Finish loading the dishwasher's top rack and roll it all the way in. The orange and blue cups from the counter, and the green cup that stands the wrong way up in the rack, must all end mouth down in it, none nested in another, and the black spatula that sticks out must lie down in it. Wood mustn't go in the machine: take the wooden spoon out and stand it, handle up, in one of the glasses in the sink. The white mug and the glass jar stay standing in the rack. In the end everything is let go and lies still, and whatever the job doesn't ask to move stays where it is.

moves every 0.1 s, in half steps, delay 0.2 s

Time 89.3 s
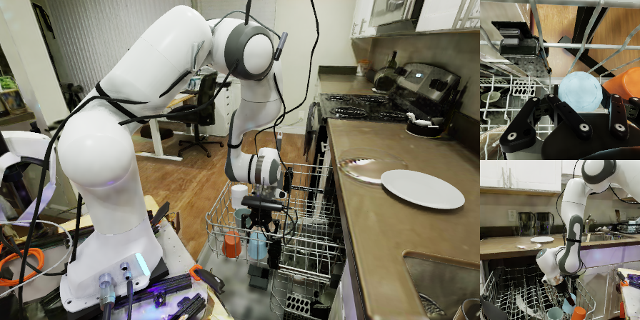C527 R515665403487588453403500525066e493502390

R500498500500500500512
R500498500500500500505
R499492503
R499486506
R501470512
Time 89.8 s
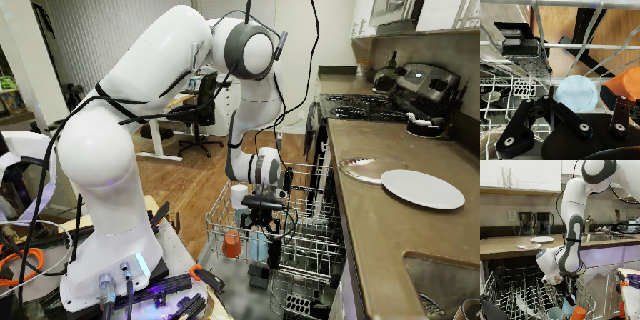C527 R515665403488588453403500525077e493501390

R500454517
R498430523
R495410525
R492388524
R492372520502502506500
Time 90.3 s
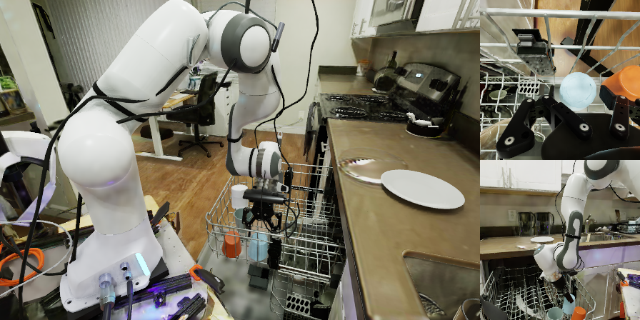C527 R517657405490587452403502525077e490495389

R491358516504500507500
R491350511504500507500
R488364518504500507500
R484380526504500507500
R473428550503500508512
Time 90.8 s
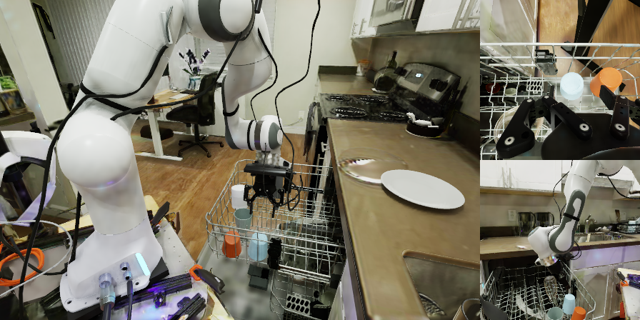C527 R518632410490587451403503526077e480482384

R466470571503498508512
R471498561501498509509
R474524568501500509500
R478542578500504507500
R477558591498504508500
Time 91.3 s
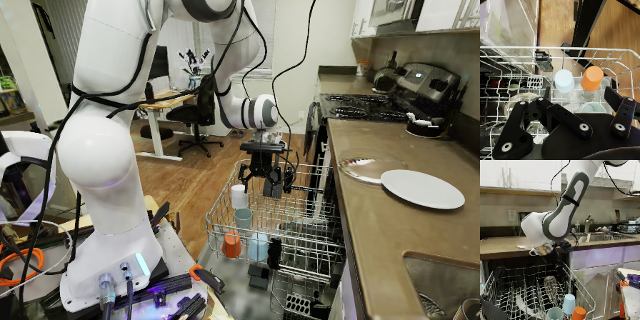C527 R513622419491587451403503524088e474478385

R483552574498504508500
R482556580498506508500
R481558583500506507500
R479560594500506507500
R483550574500506507500
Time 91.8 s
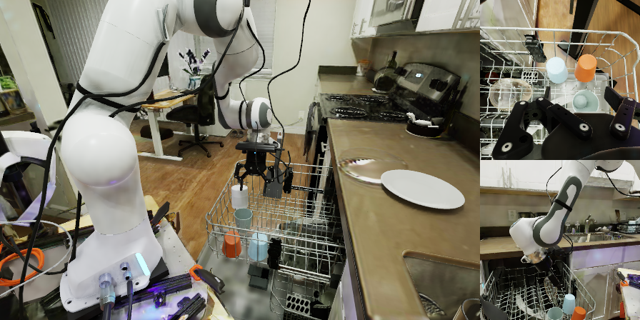C527 R510628430490586449403503523088e476483391

R481562571498506508500
R482568566498506508500
R482572563498506508500
R486560551498506508500
R489560537500506507500
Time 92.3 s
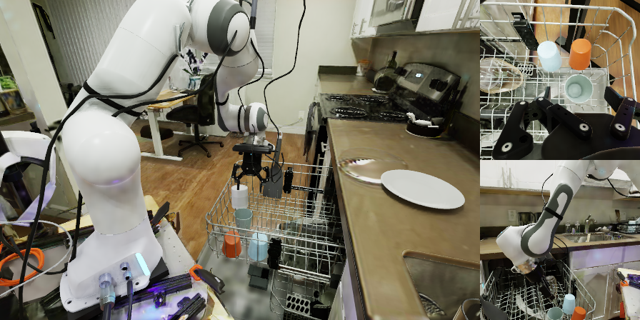C527 R507635440489585448403502523088e479491398

R494558526499506506500
R496556519499504506500
R497552517499504506500
R498548516
R500540514
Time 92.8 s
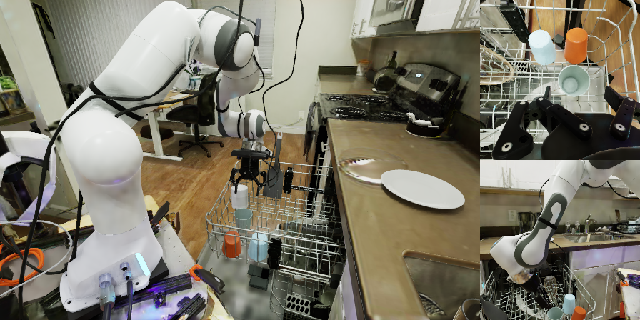C527 R505642444487584447403501524088e482498402

R502536513
R502536511
R501538509
R502540506
R501536509
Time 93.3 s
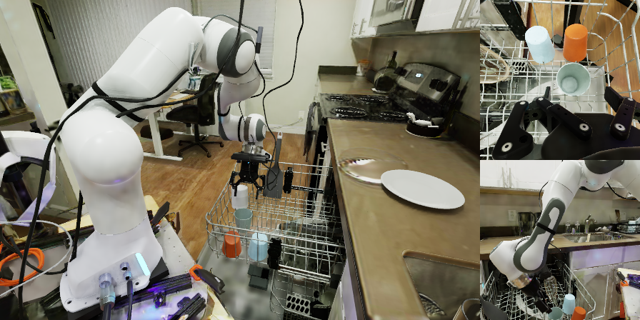C527 R504646443486583446403500525088e483501404

R503532512
R505528514
R505526514
R505524514
R505524514
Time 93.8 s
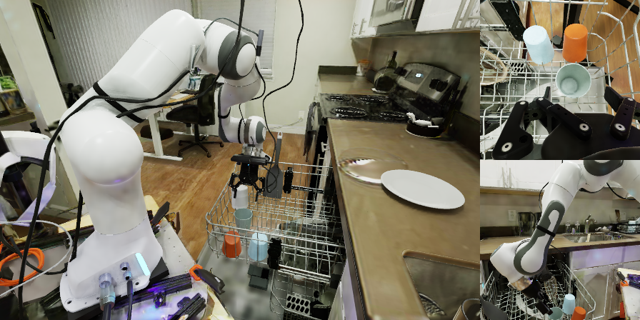C527 R504647443486583446403500525088e483503405

R503522512
R502518511
R502512506
R501504504
hold
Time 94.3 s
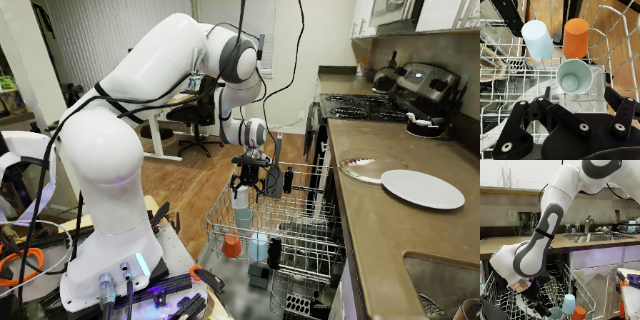C527 R504650444485584447403499526088e484504405

R498496501
R499496498
R499496498
R499496498
R499496498
R499496498
R499496498
R499496498
R499496498
R499496498
R499496498
R499496498
R498496497
R498498497
R498498497
R498498497
R498500497
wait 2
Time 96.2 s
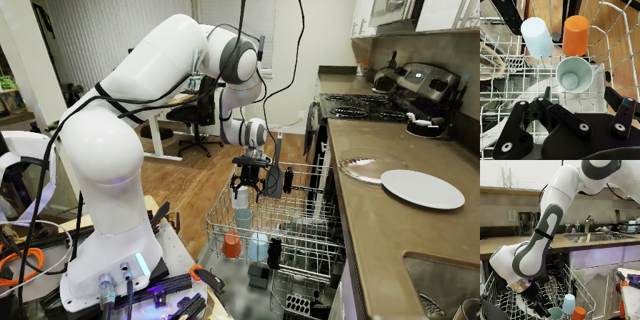C527 R504650445485584447403499526088e484505405

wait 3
R498510494
R498520487
R493544471
R490566461
R490562468
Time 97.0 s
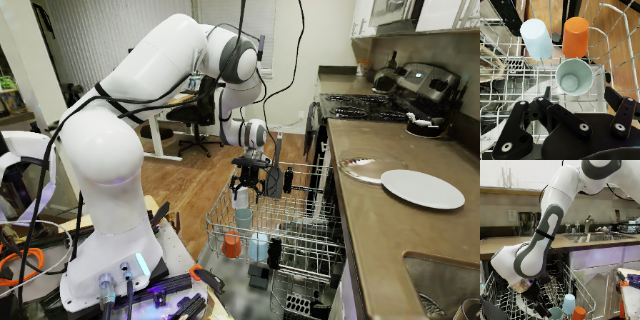C527 R504652443485584447403499526088e484505405

R491568470
R493570471
R497560478
R500552483
R503536493
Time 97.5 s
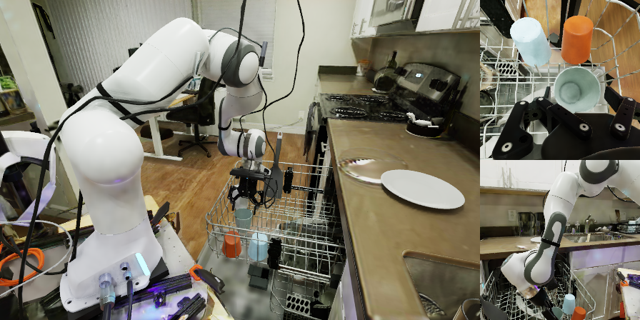C527 R501661436483584448404497527088e485508406

R506524501
R505518504499498496460
R506516506499498496460
R506516506499498496460
R506516506499498496460
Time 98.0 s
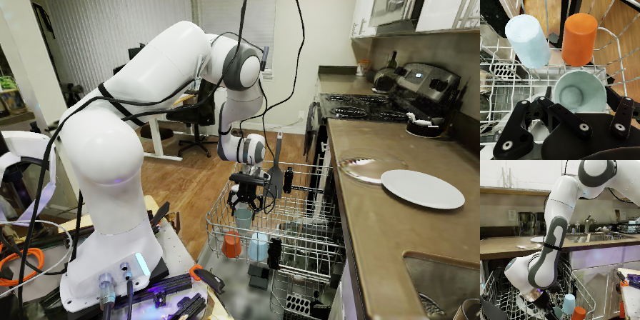C527 R501663434483583448404497526077e486509406

R506516506499498496460
R506516506499498496460
R506516506
R506516506
R506516506
R506516506
R506506506
R506494506
R506458506504500495490
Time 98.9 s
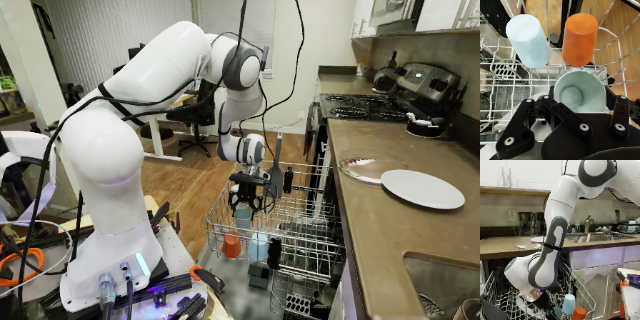C527 R501663434484583447403498526077e486508405

R506422506507500496490
R505378504513498494490
R501344502518498495490
R508330487525498495490
R514330471531496496490
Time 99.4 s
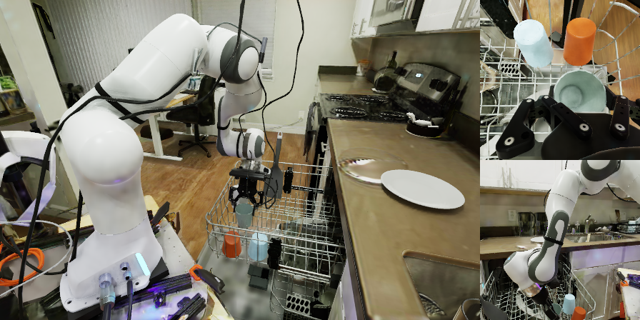C527 R503650437488587452403500524077e482498399

R531342450539494498490
R544354434545494499490
R555364424549492498490
R560368421551492497490
R561370425552492494490
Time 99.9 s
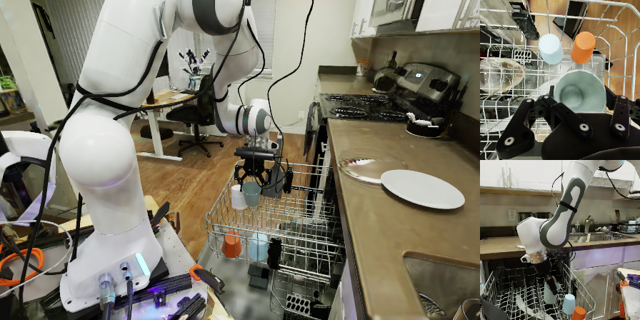C527 R512627432491596473402497521077e473477383

R561370430552490491490
R564376430551490490490
R570382429550488488490
R579392427547488487490
R586400427547488487490
